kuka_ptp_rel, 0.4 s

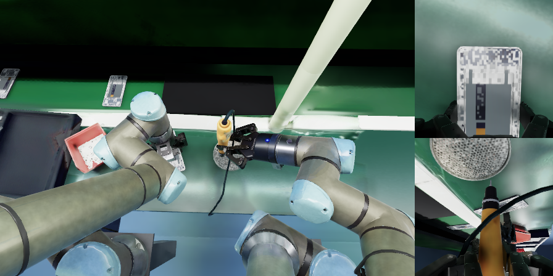R joints 61 -118 153 -110 -31 -107, 333 -31 191, 30 81 -50, -94 34 0, 31. L joints 52 -88 142 -144 -90 -57, 352 156 43, -1 0 -100, -35 94 0, 79. Camera 77 2 783, 41 2 -91, 3 -100 -1

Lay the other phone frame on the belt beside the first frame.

R: GRIP(0.0)
L: PTP_REL {A1 7.31, A2 -1.64, A3 -10.59, A4 11.86, A5 -0.01, A6 18.44}
L: GRIP(39.5)
